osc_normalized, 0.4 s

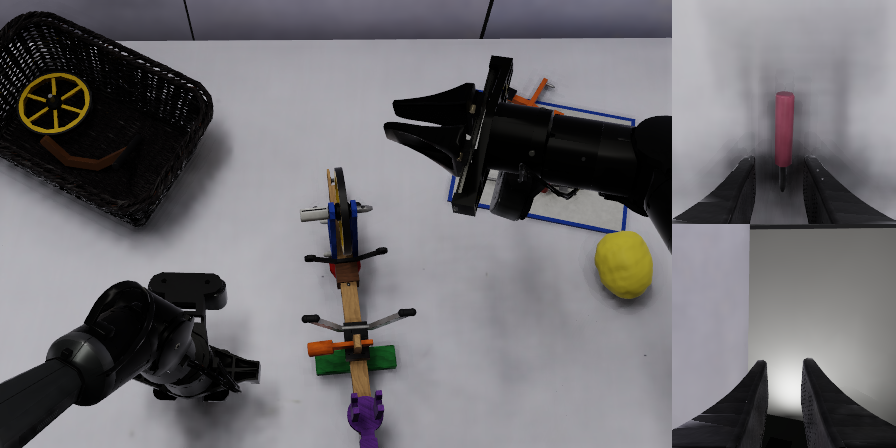R 400 -42 310, 29 94 -20, -96 28 -6, 17. L 232 167 18, -1 0 -100, -2 -100 0, 25. Camera 28 14 931, 40 0 -92, 1 -100 0

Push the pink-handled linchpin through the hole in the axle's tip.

[0.000, 0.000, 0.000, 0.000, 0.000, 0.000, 0.69, -0.001, 0.003, -0.018, 0.004, 0.005, 0.003, 1.00]
